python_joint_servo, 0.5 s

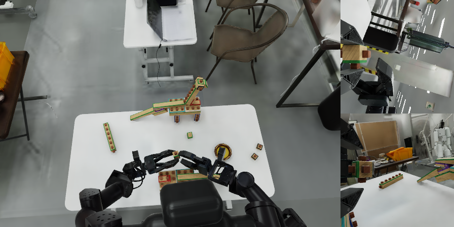R joints 6 -37 26 -100 -117 30 0, 372 -25 226, 49 83 -27, -27 -15 -95, 69. L joints -29 32 -82 -57 71 -41 -53, 379 0 221, 22 -97 7, -93 -19 30, 42. Camera 7 38 1464, 45 -2 -89, -7 -100 -1
right.servo_j([0.100, -0.639, 0.452, -1.739, -2.047, 0.525, -0.003])
right.gripper.move(0.069)
left.servo_j([-0.509, 0.557, -1.426, -1.002, 1.239, -0.720, -0.924])
left.gripper.move(0.042)

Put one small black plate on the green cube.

right.servo_j([0.025, -0.818, 0.423, -1.677, -2.027, 0.697, 0.026])
right.gripper.move(0.058)
left.servo_j([-0.499, 0.579, -1.423, -1.010, 1.248, -0.731, -0.941])
left.gripper.move(0.000)
